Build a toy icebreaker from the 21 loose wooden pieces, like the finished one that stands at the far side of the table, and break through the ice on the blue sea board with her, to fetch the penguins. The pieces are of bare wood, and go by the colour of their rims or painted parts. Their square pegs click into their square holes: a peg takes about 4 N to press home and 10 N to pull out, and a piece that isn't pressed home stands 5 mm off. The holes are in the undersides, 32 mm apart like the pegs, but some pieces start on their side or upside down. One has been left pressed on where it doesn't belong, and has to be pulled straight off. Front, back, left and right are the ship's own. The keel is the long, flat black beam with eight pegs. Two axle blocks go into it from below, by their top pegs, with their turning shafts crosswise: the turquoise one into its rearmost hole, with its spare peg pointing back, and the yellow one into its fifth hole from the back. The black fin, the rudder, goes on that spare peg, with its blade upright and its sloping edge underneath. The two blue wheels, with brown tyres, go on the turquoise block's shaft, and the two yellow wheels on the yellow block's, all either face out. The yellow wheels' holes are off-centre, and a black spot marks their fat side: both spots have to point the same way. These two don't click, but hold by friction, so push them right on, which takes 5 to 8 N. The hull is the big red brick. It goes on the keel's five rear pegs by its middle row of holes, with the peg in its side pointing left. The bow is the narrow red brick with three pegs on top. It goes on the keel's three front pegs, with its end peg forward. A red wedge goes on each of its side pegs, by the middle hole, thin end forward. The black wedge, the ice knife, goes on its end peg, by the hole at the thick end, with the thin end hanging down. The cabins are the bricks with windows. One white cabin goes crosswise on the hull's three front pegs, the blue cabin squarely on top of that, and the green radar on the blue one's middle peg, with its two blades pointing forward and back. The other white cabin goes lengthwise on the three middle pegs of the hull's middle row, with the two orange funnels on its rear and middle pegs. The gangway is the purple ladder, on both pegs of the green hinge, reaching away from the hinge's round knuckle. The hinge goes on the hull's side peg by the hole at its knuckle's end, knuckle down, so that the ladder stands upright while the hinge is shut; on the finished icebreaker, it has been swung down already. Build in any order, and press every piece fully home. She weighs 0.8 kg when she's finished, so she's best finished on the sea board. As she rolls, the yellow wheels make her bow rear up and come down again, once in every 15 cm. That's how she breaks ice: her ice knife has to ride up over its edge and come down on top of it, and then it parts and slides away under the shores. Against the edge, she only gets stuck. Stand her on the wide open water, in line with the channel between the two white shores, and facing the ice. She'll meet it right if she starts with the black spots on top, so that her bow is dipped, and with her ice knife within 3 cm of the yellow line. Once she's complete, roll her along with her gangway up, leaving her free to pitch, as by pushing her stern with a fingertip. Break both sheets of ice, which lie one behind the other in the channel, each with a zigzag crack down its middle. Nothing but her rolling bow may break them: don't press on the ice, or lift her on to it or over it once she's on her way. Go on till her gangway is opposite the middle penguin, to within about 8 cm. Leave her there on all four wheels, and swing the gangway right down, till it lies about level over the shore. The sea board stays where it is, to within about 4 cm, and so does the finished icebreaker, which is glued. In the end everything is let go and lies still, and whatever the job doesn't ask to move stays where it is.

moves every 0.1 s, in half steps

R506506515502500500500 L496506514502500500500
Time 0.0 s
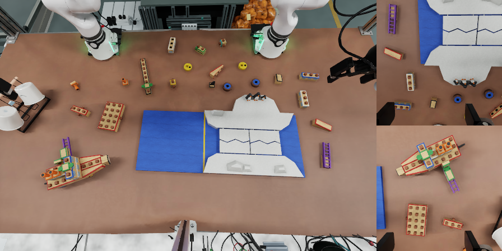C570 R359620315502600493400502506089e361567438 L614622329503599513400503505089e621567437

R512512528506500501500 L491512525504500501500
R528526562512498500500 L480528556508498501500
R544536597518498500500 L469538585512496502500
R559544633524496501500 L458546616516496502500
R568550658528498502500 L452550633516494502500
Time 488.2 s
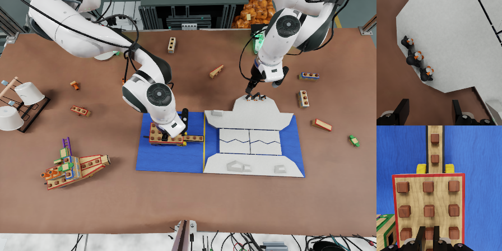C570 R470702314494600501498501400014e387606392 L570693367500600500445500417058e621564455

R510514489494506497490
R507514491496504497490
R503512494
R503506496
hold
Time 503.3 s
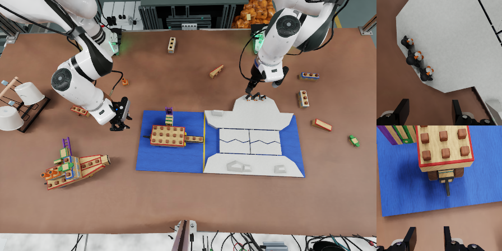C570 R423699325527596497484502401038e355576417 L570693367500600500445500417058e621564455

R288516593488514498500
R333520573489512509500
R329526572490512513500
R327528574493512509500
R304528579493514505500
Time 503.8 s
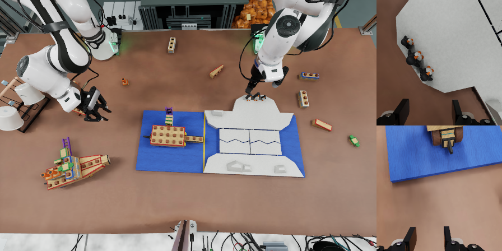C570 R399700334537593491479499402038e360568434 L570693367500600500445500417058e621564455

R281528586496514503500
R277524587498514502500
R284522588501514496500
R301522587501514492500
R315520584501514490500
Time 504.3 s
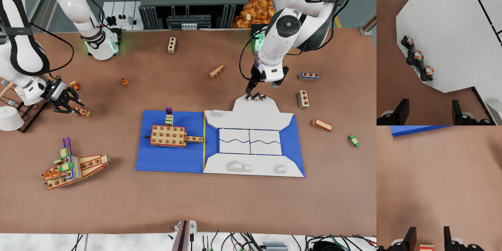C570 R358704346542589485472497404038e363567440 L570693367500600500445500417058e621564455

R347518574503512490500
R374518564503510490500
R412520553505506493500
R438516544506504497500
R463512535508500499500
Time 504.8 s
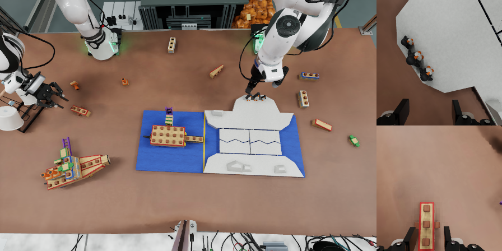C570 R338706353548586481466498406038e354567440 L570693367500600500445500417058e621564455

R480508530508500501500
R488506527508498503500
R490504527507498505500
R490506529507498505500
R490506529507498505500
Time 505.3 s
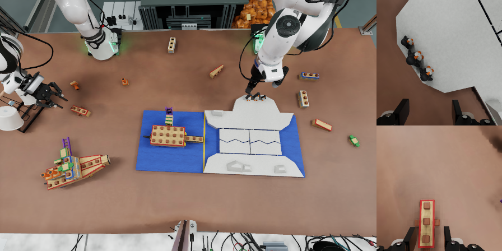C570 R337707353548586482467498406038e353567439 L570693367500600500445500417058e621564455

R490504527507500505500
R493504523506502503500
R496502518504504503500
R498500512
R501498508
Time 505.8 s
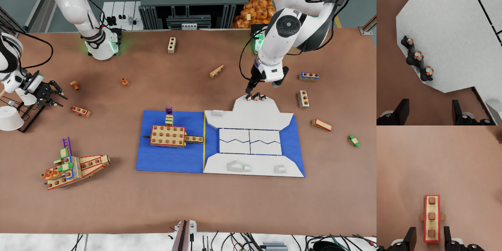C570 R336708356548586483467500406038e352567440 L570693367500600500445500417058e621564455

R502496502
R502494500
R502496498
hold
hold
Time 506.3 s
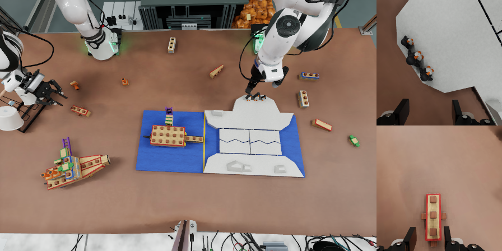C570 R336707357546587484467500406038e355567440 L570693367500600500445500417058e621564455

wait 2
R501502496
R501502496
R501502496
R501502492504506501500
R503502490508514501500
R505502480518528504500
R506502473525540507500
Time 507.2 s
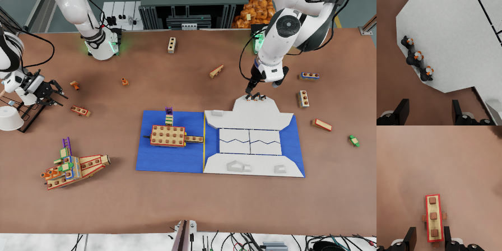C570 R337707356545588484458506410038e355567440 L570693367500600500445500417058e621564455

R505502464532554514500
R506500458536564517500
R506498454538572519500
R504498452536576519500
R503498450534578521500
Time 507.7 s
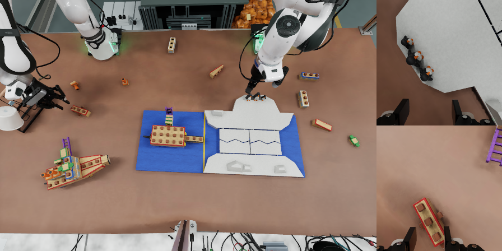C570 R339707351530595491422519440038e357567439 L570693367500600500445500417058e621564455

R503500448530580520500
R505502446526578520500
R507504444522576519500
R509506447516570516500
R509508447510568515500
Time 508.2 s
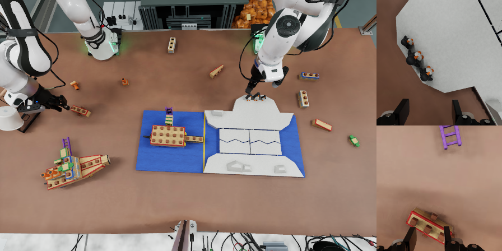C570 R340706346513599497402513485038e357567438 L570693367500600500445500417058e621564455

R510508453506570517500
R512508457506576519500
R512508467505580521500
R514506472503582523500
R515506482501584522500
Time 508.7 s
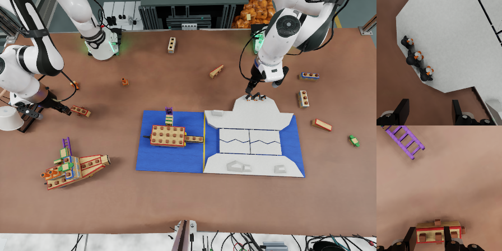C570 R343706341496600500409496541038e356568435 L570693367500600500445500417058e621564455

R515506490501584524500
R514506498503580523500
R514504502503576523500
R512504502501568522500
R510506501499562522500
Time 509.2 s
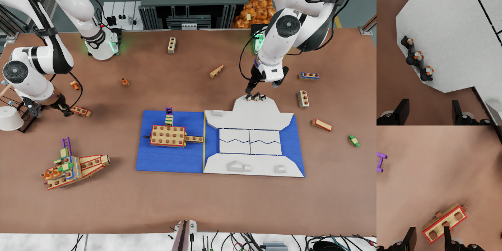C570 R346706344482598506440485578038e357568434 L570693367500600500445500417058e621564455

R511506506495566526500
R513508510490570527500
R515508512486574530500
R517506512483576534500
R517506512483574534500
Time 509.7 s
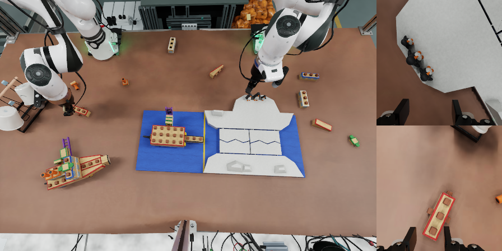C570 R349706348468594511486484598038e359568433 L570693367500600500445500417058e621564455

R517506510481570534500
R511506506482560530500
R508508501482550526500
R504510497487536519500
R501510492492526515500
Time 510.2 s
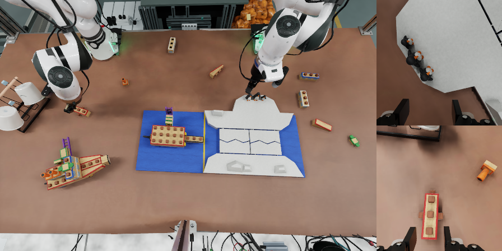C570 R352705353455588516529498596038e361569432 L570693367500600500445500417058e621564455

R500510488497514510500
R498510484499506506500
R496510483
R496510483
R496510485
